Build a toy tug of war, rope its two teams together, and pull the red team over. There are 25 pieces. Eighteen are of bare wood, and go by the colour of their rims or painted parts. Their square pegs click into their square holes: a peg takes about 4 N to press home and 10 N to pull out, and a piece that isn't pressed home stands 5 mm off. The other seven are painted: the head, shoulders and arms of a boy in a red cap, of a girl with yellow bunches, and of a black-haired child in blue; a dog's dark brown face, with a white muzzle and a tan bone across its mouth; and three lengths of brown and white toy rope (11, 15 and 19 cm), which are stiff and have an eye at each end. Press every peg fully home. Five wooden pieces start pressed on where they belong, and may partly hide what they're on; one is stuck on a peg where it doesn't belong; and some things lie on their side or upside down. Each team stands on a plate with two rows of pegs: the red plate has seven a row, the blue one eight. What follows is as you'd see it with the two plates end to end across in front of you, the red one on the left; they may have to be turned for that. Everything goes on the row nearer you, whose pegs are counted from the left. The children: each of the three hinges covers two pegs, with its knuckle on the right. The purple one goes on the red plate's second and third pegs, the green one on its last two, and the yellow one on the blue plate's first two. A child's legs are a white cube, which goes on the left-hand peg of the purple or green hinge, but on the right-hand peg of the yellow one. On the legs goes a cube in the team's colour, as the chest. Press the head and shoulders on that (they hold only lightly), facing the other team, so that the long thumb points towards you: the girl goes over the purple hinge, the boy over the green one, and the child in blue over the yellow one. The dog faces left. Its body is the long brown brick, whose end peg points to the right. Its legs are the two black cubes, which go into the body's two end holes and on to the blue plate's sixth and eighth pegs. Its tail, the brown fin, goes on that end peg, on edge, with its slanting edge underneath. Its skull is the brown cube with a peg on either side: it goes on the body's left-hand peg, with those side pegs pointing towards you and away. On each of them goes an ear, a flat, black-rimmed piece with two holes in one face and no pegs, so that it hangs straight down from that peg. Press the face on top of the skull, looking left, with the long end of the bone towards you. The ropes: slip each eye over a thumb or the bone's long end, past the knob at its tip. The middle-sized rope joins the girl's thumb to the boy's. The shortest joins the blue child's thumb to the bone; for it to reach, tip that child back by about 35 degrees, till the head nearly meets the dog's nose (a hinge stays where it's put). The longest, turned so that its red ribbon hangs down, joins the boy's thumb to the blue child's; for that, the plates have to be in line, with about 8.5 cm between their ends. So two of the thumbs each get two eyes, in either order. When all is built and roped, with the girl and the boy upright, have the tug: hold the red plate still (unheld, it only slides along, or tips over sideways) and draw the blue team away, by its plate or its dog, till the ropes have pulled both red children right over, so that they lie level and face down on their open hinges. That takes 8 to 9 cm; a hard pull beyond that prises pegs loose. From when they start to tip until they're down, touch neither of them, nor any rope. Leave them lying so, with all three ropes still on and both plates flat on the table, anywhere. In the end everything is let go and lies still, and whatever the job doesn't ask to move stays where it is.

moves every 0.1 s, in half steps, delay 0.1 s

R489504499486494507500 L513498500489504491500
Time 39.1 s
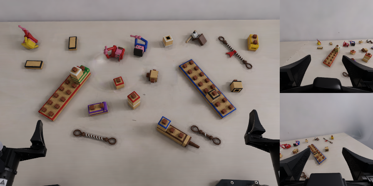C562 R584625301514517598598508485100 L421628296492522597599508506100

R479510501471490514500 L525498498477510483500
R465502504453482518500 L541482503460516476500
R456490507443478520500 L551470508448520473500
R443472518436476511500 L561454523440520479500
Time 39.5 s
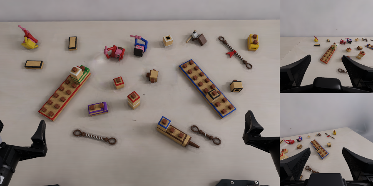C562 R579625301503538592599514491100 L426625296501539592600500499100

R434460529431474503500 L568446538436520486500
R429458539438476492500 L571450552442514497500
R431460545445482483500 L565458560448508508500
R439470544459490480500 L559470560460502512500
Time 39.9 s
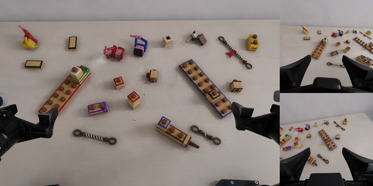C562 R567618306489568573599513503100 L438616304514567573599492489100

R438476542468492479500 L559480556467502514500
R443482537478492480500 L555488549477504514500
R446484533485490482500 L549492544484504514500
R469490521494494487500 L531496527491504510500
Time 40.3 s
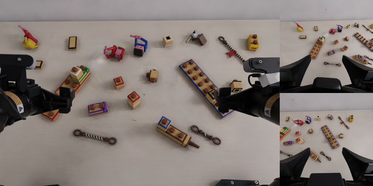C562 R556614312492579561600504508100 L448612313511578562599497487100

R487496513497498492500 L515500512496502506500
R500502506 L503504503
R502498506
R502498506
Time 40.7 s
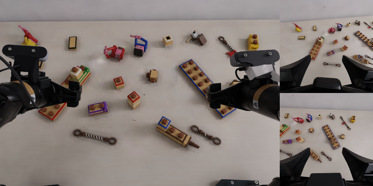C562 R554614314493580559600501509100 L449613314509579560599499486100

R502498506
R502500506
R501500504
R501500504
R503500503
R504500505
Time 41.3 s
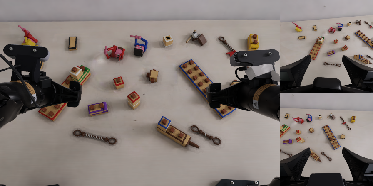C562 R554614314493580559600501509100 L449613314509580560599499486100

R504500505
R504500505
R501500504 L499512515495510510489
R501500504 L500524532490520520489
R501500504 L494548555482528527494
R504500505 L488566570474532528500
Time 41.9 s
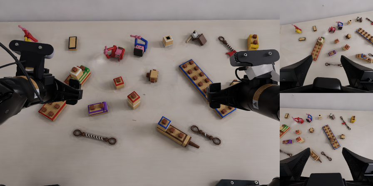C562 R554614314493580559600501509100 L449616319505583556597508478089

R504500505 L476590584467532522500
R504500505 L469602593465530516500
R501500504 L459610590467528509500
R501500504 L453614584469524502500
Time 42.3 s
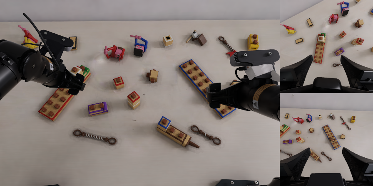C562 R554614314493580559600501509100 L444634333501594534591513460089

R503500503 L452606569473520496500
R504500505 L453598559479516495500
R504500505 L458582550487508492500
R504500505 L463570545493502492500
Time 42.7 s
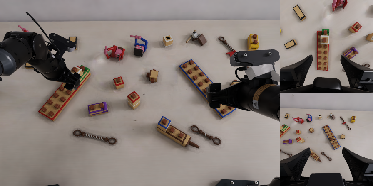C562 R554614314493580559600501509100 L436652342504598518587505451089

R501500504 L478554529495500493500
R501500504 L493544515498500494500
R501500504 L501524508
R504500505 L500510506
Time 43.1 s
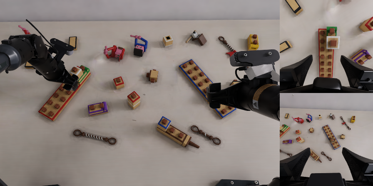C562 R554614314493580559600501509100 L433661345507599514587501450089

R504500505 L499502504
R504500505
R501500504
R501500504
R503498503
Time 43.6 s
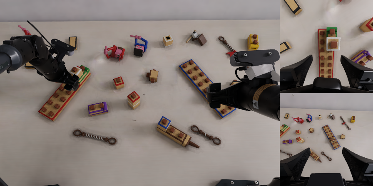C562 R554614314494580559600501509100 L433661346507599515587501450089

R501498504
R501498504
R501500504
R501500504
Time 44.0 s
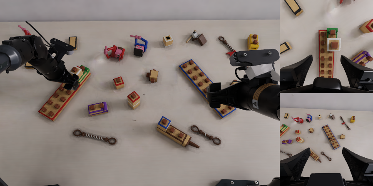C562 R554614314494580559600501509100 L433661346508598516587501451089

hold
R503500503
hold
L499514504502500499500
L498528511506500500500
L501544510504500499500
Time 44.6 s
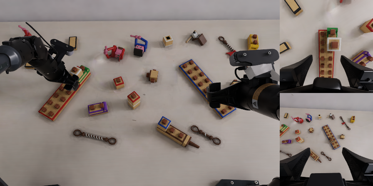C562 R554614314494580559600501509100 L433662347508598517587502451089

L504554505
L506550500496500499500
L506542498
L506526498
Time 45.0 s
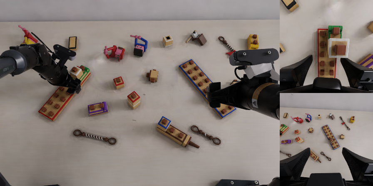C562 R554614314495580559600500509100 L433670347508598517587501451089

L504514499
L504506499
L504504499
L504504499
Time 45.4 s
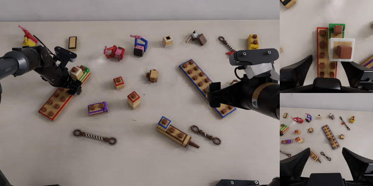C562 R554614314495580559600500509100 L433671347508598516587501452089

L504504499
L504504499
L504502499
L504500499
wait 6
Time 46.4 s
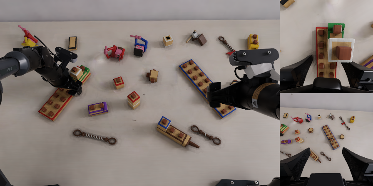C562 R554614314495580559600500509100 L433672347508598516587501451089

hold
L500500500498500501460
L500500500498500501460
L500500500498500501460
L500500500498500501460
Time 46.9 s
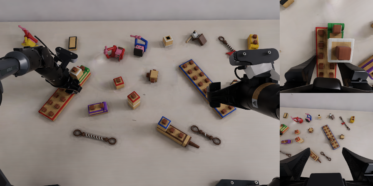C562 R554614314495580559600500509100 L433672347508598516587501451063

L500500500498500501460
L500500500498500501460
hold
hold
hold
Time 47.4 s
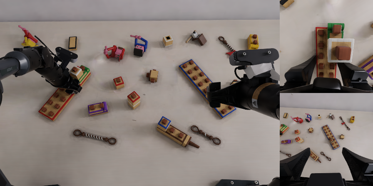C562 R554614314495580559600500509100 L434672347508598516587501451063

hold
hold
hold
hold
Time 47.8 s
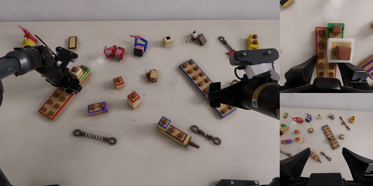C562 R554614314495580559600500509100 L434672347508598516587501451063

L500484494497500499490
L500468487493498498490
L499450492496506499490
L498436501503514501490
L501442510508536504490
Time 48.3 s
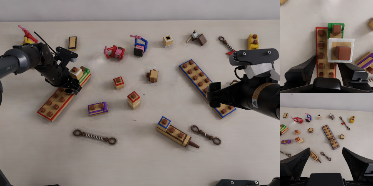C562 R554614314495580559600500509100 L434668344509599510586497449063

L505456513508556504490
L509472514505572502490
L513480513503580501490
L517490511500582500490
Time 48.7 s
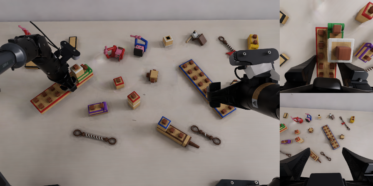C562 R554614314495580559600500509100 L435664347510599509564501423063

L518494511499582498490
L520494508501582497490
L522492507501582496490
L522492509502576493490
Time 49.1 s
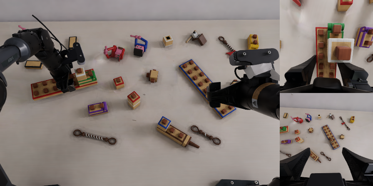C562 R554614314495580559600500509100 L437665348512599502523499403063

L520494510501570491490
L518496515506554492490
L515498518508542493490
L512508511504524494490
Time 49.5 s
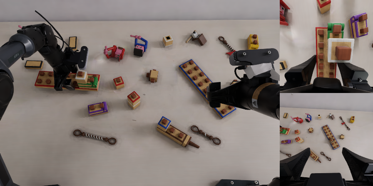C562 R554614314495580559600500509100 L439666350515599498489500401063

L509516501501510496490
L508512499
L506502500
L505496502
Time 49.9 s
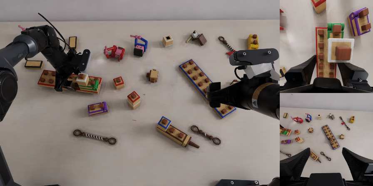C562 R554614314495580559600500509100 L440668350516599496485498401063

L505494502
L505494502
L505494502
L505494502
L503494501
L501494502
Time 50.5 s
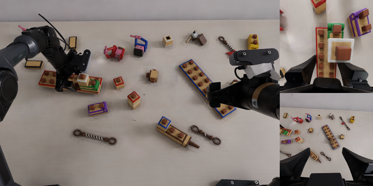C562 R554614314495580559600500509100 L441669350517599496485499401063

L501494502
L499492503
L499492503
L499492503
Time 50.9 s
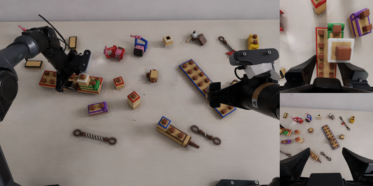C562 R554614314495580559600500509100 L441669350517599497485499401063

L501498504
L501506504504502499490
L501510504
L502514499
L503516497
L504518494497500499490
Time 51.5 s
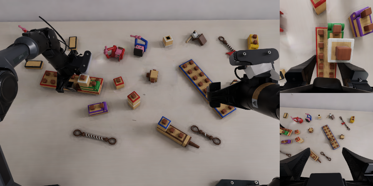C562 R554614314495580559600500509100 L441670350517598498484501401063

L502514495
L501510497
L501506497
L501506497
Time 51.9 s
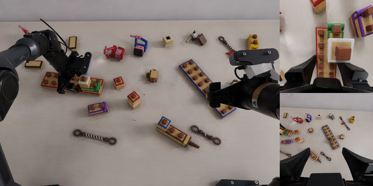C562 R554614314495580559600500509100 L441671350518598498484501401063

L499506498
L499506498
L499506498
L499506498
L501504497
L499504498
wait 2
L500502500500500500526
L500502500500500500526
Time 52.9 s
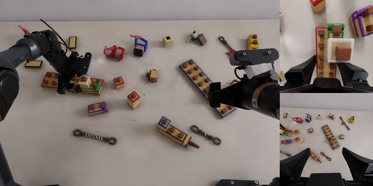C562 R554614314495580559600500509100 L441672350518598498484501401067

L500502500500500500522
hold
hold
hold
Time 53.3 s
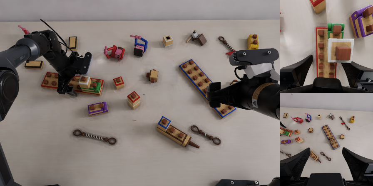C562 R554614314495580559600500509100 L441672350518598498484500401088

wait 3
L499484490494500500500
L498466482491500499500
L495434491497498499500
L494404506506498500500
L498384511518494502500
L501378508524492502500
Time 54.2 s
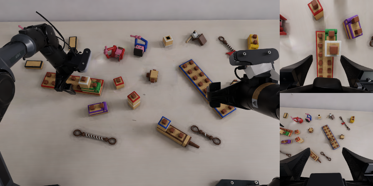C562 R554614314495580559600500509100 L442661349519598499484502401088

L509392490522478501500
L516408473513462500500
L524442464499438498500
L526466464489420498500
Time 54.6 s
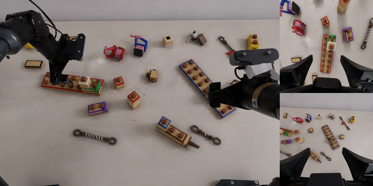C562 R554614314495580559600500509100 L445645347518598511502511401088

L527484463482404498500
L531492462478394499500
L531492462479392501500
L529492460481394500500
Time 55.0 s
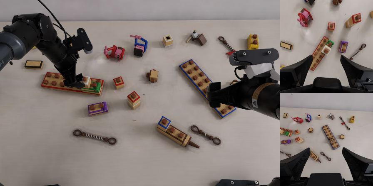C562 R554614314495580559600500509100 L450644342514599509554500416088

L525492462484398501500
L522492461484400503500
L520492461486400503500
L518492460487398505500
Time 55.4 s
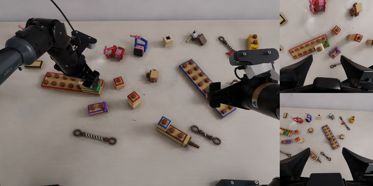C562 R554614314495580559600500509100 L456644336509599506591494458088

L517492463489404506500
L515492465492412507500
L512494468496428506500
L510496473498440505500
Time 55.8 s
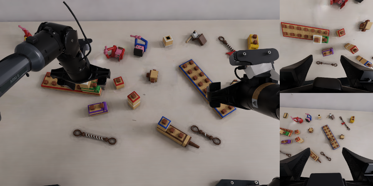C562 R554614314495580559600500509100 L460644330505600504600495507088

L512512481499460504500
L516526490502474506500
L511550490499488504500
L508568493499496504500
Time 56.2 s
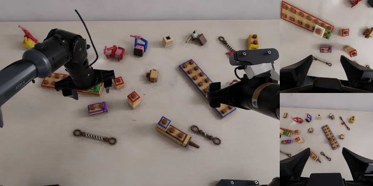C562 R554614314495580559600500509100 L462648327503600502597497524088

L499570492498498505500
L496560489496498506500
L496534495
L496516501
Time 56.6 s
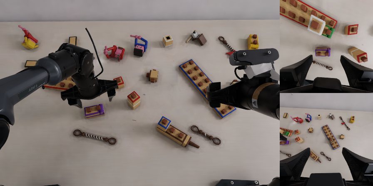C562 R554614314495580559600500509100 L462658324500600499597500525088

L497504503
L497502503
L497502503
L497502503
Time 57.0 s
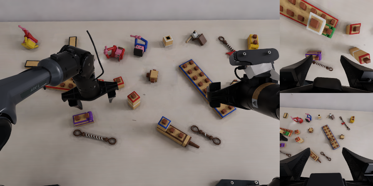C562 R554614314495580559600500509100 L462658324500600499597500525088

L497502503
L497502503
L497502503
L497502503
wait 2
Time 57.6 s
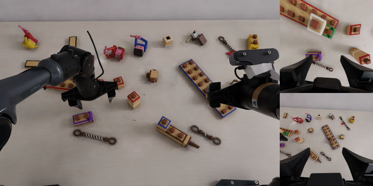C562 R554614314495580559600500509100 L462658325500600500597500525088

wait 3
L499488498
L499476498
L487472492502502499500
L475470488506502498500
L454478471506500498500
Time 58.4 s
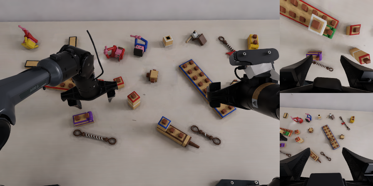C562 R554614314495580559600500509100 L461656324500600501597500525088

L439488458502498499500
L443498463502496499500
L455502473506496498500
L473510484504498499500
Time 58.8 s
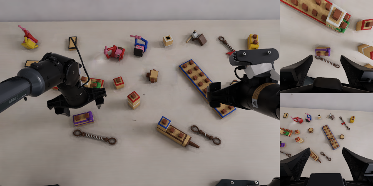C562 R554614314495580559600500509100 L452657316499600500596501527088

L484518491502500499500
L493512498
L494504502
L496500501
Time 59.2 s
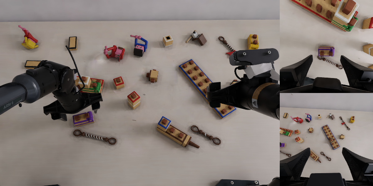C562 R554614314495580559600500509100 L451659315499600501596500528088

L496498501
L496498501
L496498501
L496498501
L496498501
L496498501
L496498501
L496498501
hold
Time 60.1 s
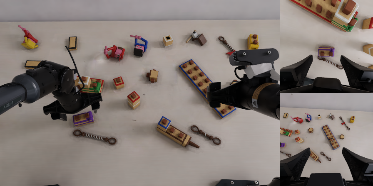C562 R554614314495580559600500509100 L451659315499600501596500527088

hold
hold
hold
L502514506504500499500
L505528513506500498500
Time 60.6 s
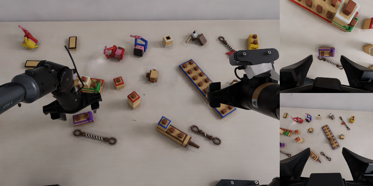C562 R554614314495580559600500509100 L450659315500600501596500527088

L505542509
L503552501499500498500
L502548493496500499500
L501542489494500502500
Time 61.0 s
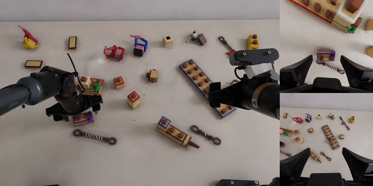C562 R554614314495580559600500509100 L450666316500600503596499527088

L502526493
L502514495
L504508499
L504506499
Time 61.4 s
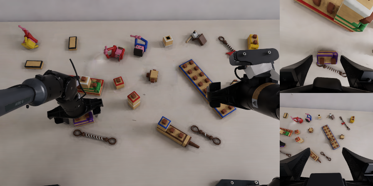C562 R554614314495580559600500509100 L450669315499600501596500527088

L504506499
L504506499
L504506499
L504506499
L504504499
hold
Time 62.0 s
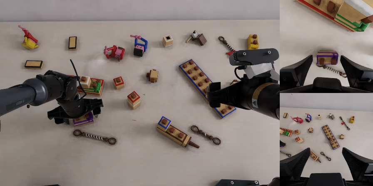C562 R554614314495580559600500509100 L450669315499600501596501527088

hold
hold
hold
hold
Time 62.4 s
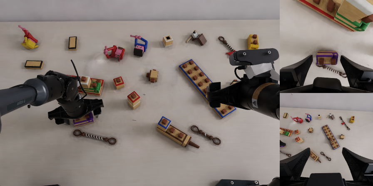C562 R554614314495580559600500509100 L450669315499600501596501527088

L500500500499500498460
L500500500499500498460
L500500500500500500460
L498500501500502500460
